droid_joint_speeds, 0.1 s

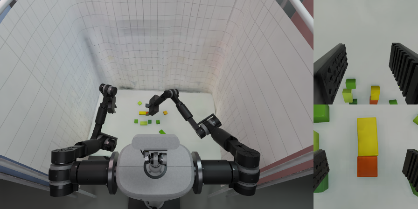R joints -46 98 57 -51 42 76 -58, 572 56 61, 3 50 -87, 100 -6 0, 73. L joints -118 -100 107 -95 -4 122 -112, 550 311 116, 1 -9 -100, 100 0 1, 41. Camera -172 7 1357, 53 -2 -85, 0 -100 2

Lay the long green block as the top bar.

[0.00, 0.00, 0.00, 0.00, 0.00, 0.00, 0.00, 0.08, -0.01, 0.00, 0.00, 0.00, 0.00, 0.01, 0.01, 0.49]
